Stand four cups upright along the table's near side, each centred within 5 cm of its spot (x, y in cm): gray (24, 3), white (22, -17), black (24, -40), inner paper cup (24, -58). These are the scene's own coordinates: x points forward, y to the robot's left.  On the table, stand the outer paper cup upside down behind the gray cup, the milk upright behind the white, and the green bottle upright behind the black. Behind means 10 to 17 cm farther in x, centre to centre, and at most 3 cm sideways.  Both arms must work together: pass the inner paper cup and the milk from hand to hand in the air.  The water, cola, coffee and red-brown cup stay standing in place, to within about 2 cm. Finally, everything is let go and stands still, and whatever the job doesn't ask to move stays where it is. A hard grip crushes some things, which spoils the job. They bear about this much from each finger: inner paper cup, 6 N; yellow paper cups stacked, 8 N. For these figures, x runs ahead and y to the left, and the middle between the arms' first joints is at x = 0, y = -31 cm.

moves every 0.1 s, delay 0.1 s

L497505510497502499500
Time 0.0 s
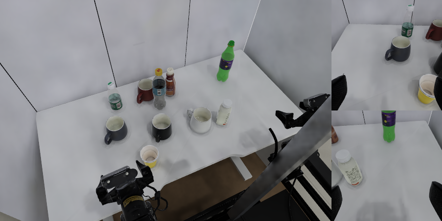C554 R609667379466552578592500540100 L469664318461546580590502543100

L494511521494503497500
L491516533491504496500
L491518539490505495500
L492518542490506495500
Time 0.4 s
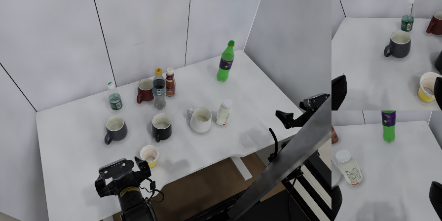C554 R609667379466552578592500540100 L466669325465555576591502541100

L495513533493505496500
L495513533494505497486
L496515536493505497486
L495518541491505496492
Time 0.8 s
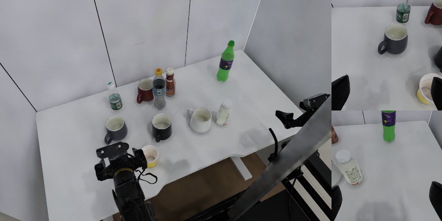C554 R609667379466552578592500540100 L465675338474566571594501534086

L495513532493503497500
L494511533493503498489
L496512537493503497489
L496515542491504497494
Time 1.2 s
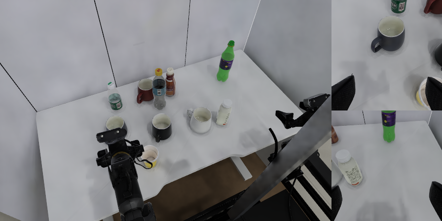C554 R609667379466552578592500540100 L463680346478573564595501532076

L497511534494503498500
L497511534494502498488
L497514536492503497488
L496514541491503497494
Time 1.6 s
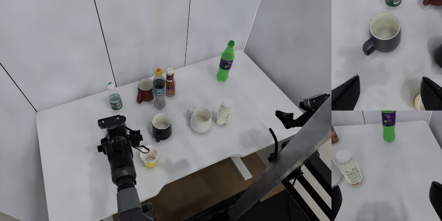C554 R609667379466552578592500540100 L462685357482580557596501529064

L497513533493503498500
L499513534492503498486
L500514536491503497486
L500515539489503497493
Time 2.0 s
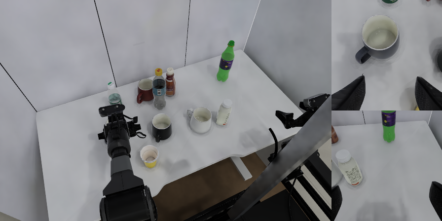C554 R609667379466552578592500540100 L460690369486586548597501526050

L500514530491502498500
L501514525492502498492
L501514521492501498492
L501513519492501498500
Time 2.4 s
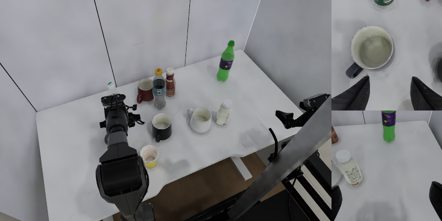C554 R609667379466552578592500540100 L459695378490591540597500524043

L501511515494501498500
L501509512495501499500
L502507510496501499500
L502507509496501499500
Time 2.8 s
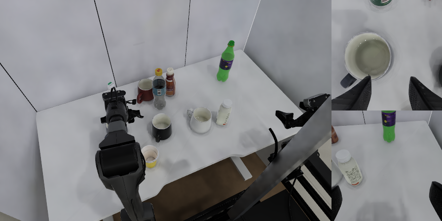C554 R609667379466552578592500540100 L459698383491593536597500524042

L502506508496501499500
L502506508496501499500
L502506508496501499500
L503505505497501500500
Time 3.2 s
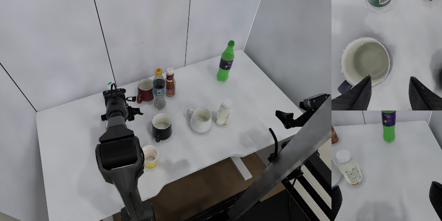C554 R609667379466552578592500540100 L458699386492594532597500523042

L503504503
L503502501
L502502500
L502502500
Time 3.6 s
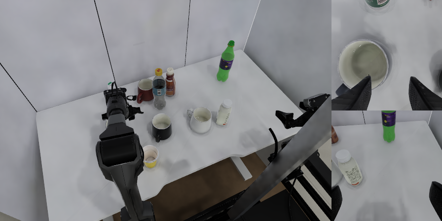C554 R609667379466552578592500540100 L459700386492595532597500523042

L502502500
hold
hold
hold
hold
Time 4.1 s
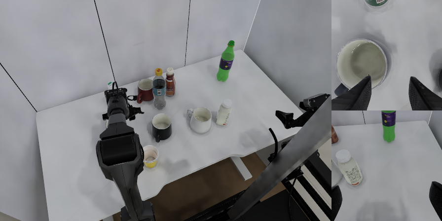C554 R609667379466552578592500540100 L459700386492595531597501523042

hold
L499505502
L498511504
L497521508
L495528512
L495532513
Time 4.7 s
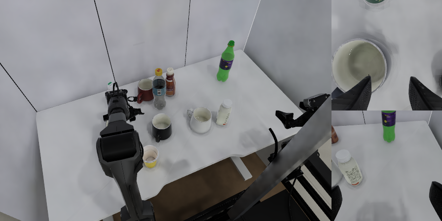C554 R609667379466552578592500540100 L459706388493595530597501523042

L495531511
L496525508
L496515505501500500463
L497507502501500500463
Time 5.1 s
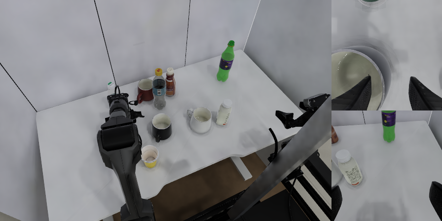C554 R609667379466552578592500540100 L458714391493595529597501522028

L497502501501500500478
L499502500
hold
L499501500
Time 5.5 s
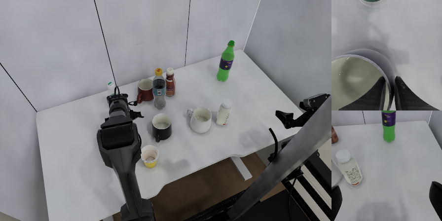C554 R609667379466552578592500540100 L458714391493595529597501523010

L499497500
L499492500
L499482500
L499473500
L500474501
L499475505504500501490
L498479507505500501490
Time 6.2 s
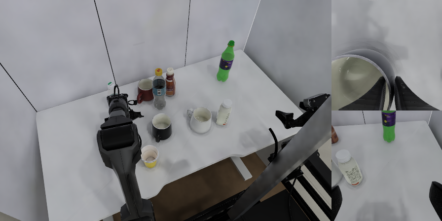C554 R609667379466552578592500540100 L458713389493596526597501522010

L498482507505500501490
L498482507505500501490
L498482507505500501490
L498485506504500501490
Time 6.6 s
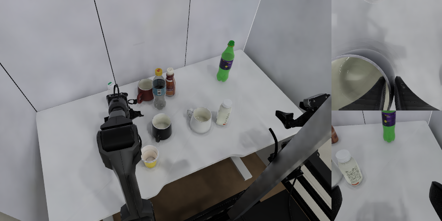C554 R609667379466552578592500540100 L458710390493596528597501522010

L499490504
L500496501
hold
hold
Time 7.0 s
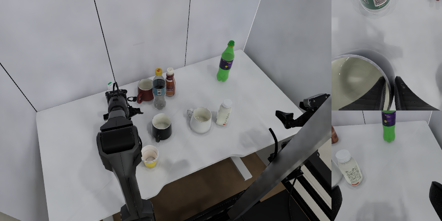C554 R609667379466552578592500540100 L458708391492595530597501522010

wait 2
L500497491500499500490
L499493483500498500490
L499497470500497500490
L499504461499496499490
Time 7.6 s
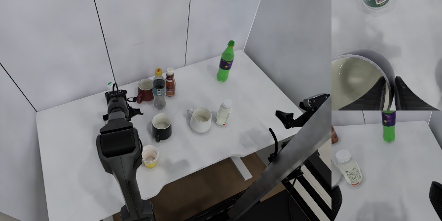C554 R609667379466552578592500540100 L458705387492595531597501523010

L499510456499495499490
L499508471500496500490
L499506472501496500490
L499505469502496500490
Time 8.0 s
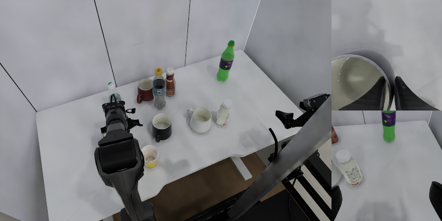C554 R609667379466552578592500540100 L458707374491596528596501527010

L499506462502495500490
L499507472501496500490
L499506471501495500490
L499504468501494500490
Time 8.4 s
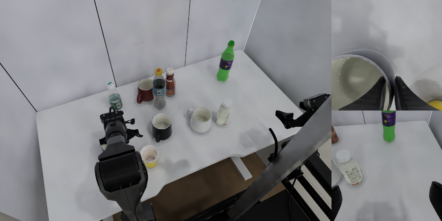C554 R609667379466552578592500540100 L458708363490595529595501531010

L500504464501494500490
L500504472500495500490
L500508477500495500490
L500510481501495500490
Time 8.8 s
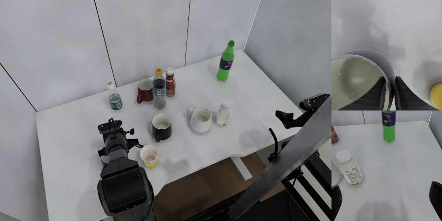C554 R609667379466552578592500540100 L458708353488595529594501535010

L500512481501495500490
L499511483500496500490
L499509487
L499508490
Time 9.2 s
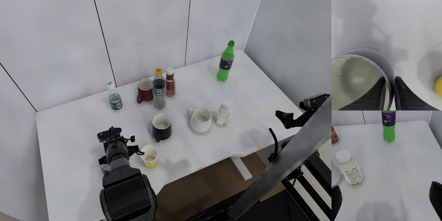C554 R609667379466552578592500540100 L459711347487595529592500539010

L499507492
L499508495
L500510498
L500512500
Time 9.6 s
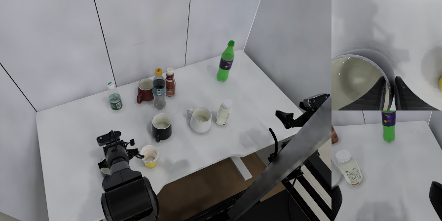C554 R609667379466552578592500540100 L458712345487595529592501540010

L500512500
L500511499
L501509498
L501507498499499500522
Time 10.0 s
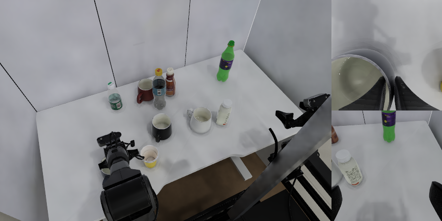C554 R609667379466552578592500540100 L458713346486594530592500540010

L501507498499499500522
L500507498499499499516
L502508496
L502508495497499499500
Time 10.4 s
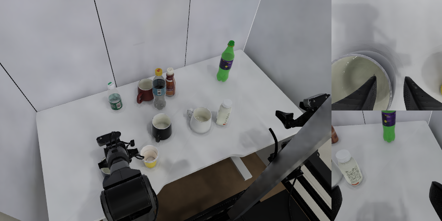C554 R609667379466552578592500540100 L457713347485594532591501540031

L503507495497499499500
L502505495
L501503497
L501502498
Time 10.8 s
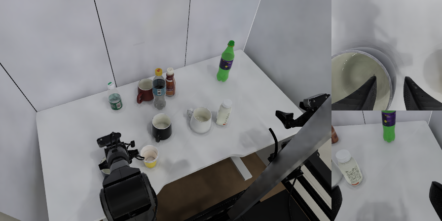C554 R609667379466552578592500540100 L458714346486594530591501542031

hold
hold
hold
hold
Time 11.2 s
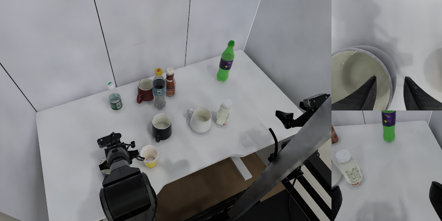C554 R609667379466552578592500540100 L458714345486595529591501541031

L501491497
L503481494
L512469493501505500505
L521460495502509500505
L531468502503516501520
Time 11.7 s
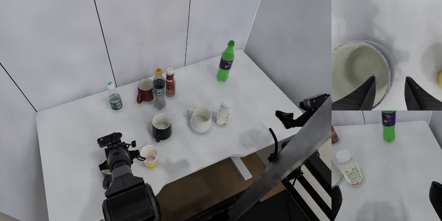C554 R609667379466552578592500540100 L461707343486594530593501538035

L539479508504520500518
L529489508503516500509
L528490509503515500521
L528490510503515500520
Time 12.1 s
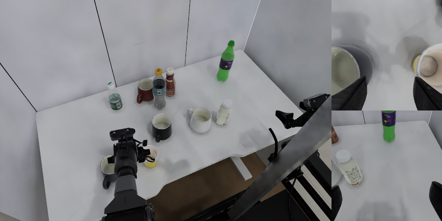C554 R609667379466552578592500540100 L471703345492594534598501519063

L529489510504515500510
L518490508503510500500
L515493507503508500513
L514495508503507500513
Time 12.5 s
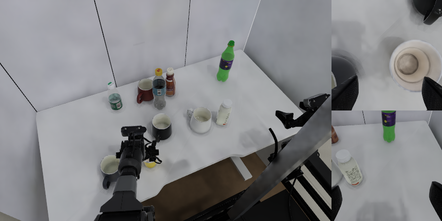C554 R609667379466552578592500540100 L479702347497593537600501506079

L514496508503508500507
L512497509503506500500
L510497509503506500500
L510497508503505500500
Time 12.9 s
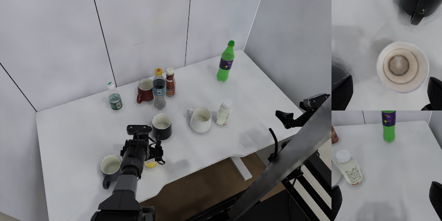C554 R609667379466552578592500540100 L483702348500593538600500499085

L509497508503505500500
L509497508503505500500
L507497507503504500500
L505497506502503500500
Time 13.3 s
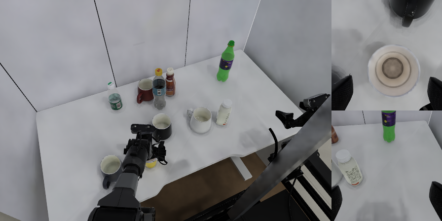C554 R609667379466552578592500540100 L486702350502592539600500494085

L502497505
L501497504
L501496505
L501496505
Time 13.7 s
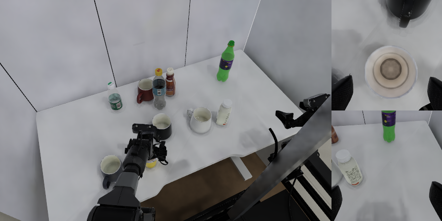C554 R609667379466552578592500540100 L486703350502592539600500493085

L501496504
L500498503
hold
hold
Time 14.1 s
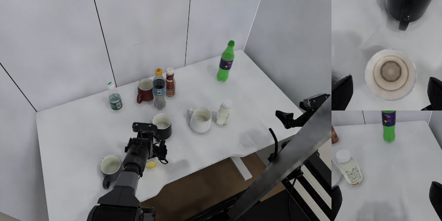C554 R609667379466552578592500540100 L486702351502592540600501492085

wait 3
L501502500
L501505501
L501509503
L502512503
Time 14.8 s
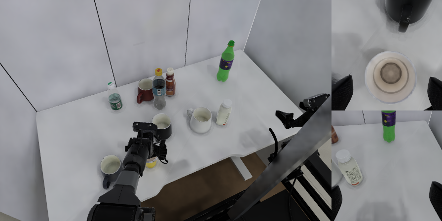C554 R609667379466552578592500540100 L486702352503591541600501491085

L502513501
L501511499
L500510499
L500510499
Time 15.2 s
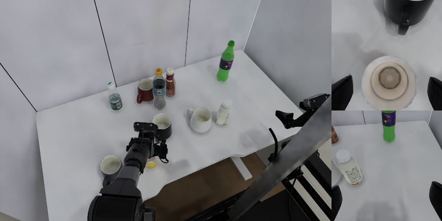C554 R609667379466552578592500540100 L487705354503591541600500492085

L500511499
L500511499
L500510499
L500507498
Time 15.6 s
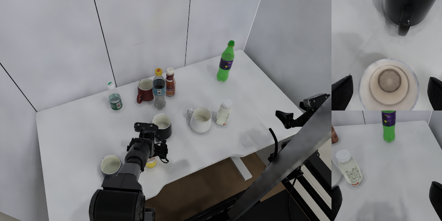C554 R609667379466552578592500540100 L487708355503591541600500492085

L500505496
L500504495
L500504495
L500503496
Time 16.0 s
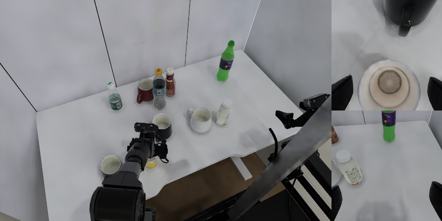C554 R609667379466552578592500540100 L487708354503591541600501492085

L500502497
L500501498
hold
hold
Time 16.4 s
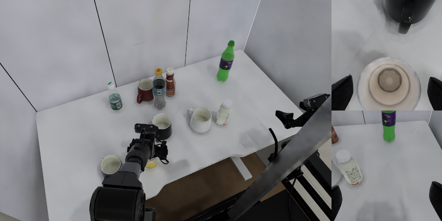C554 R609667379466552578592500540100 L487709354503591540600501492085

hold
hold
L500500500500501500485
L500500500500501500485
L500500500500501500492
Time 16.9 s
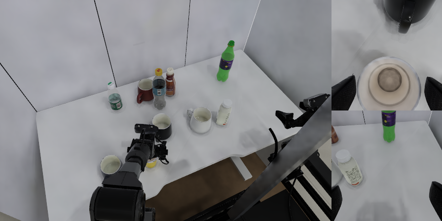C554 R609667379466552578592500540100 L487709354503592540600501492073

hold
hold
hold
L500496499
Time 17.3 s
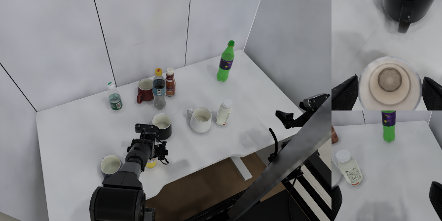C554 R609667379466552578592500540100 L487709354503592540600501490073

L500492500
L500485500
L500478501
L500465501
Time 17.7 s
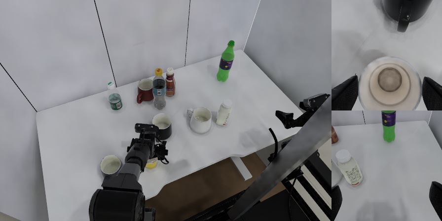C554 R609667379466552578592500540100 L487705353503592540600501491073

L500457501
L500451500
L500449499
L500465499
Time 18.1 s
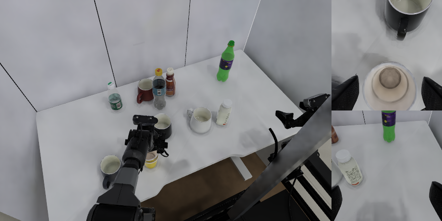C554 R609667379466552578592500540100 L487692354503591541600501491071

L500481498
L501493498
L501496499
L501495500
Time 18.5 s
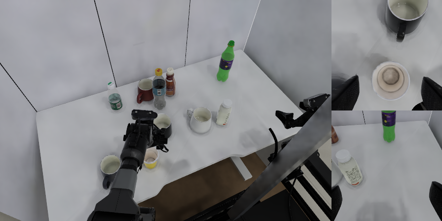C554 R609667379466552578592500540100 L487688354503592539600501491071

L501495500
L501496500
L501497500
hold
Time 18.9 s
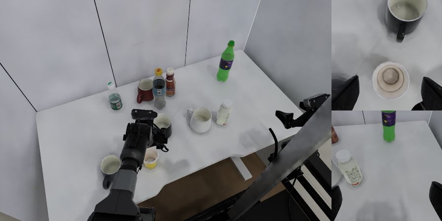C554 R609667379466552578592500540100 L487687354503592540600501491071

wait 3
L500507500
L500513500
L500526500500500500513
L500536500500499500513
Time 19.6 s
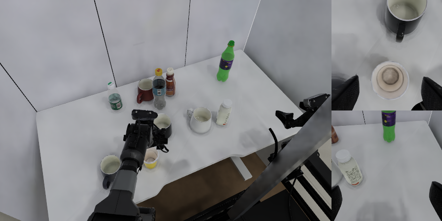C554 R609667379466552578592500540100 L487689354503591540600501491077

L499530501500499500507
L499529501
L499526502
L499526501
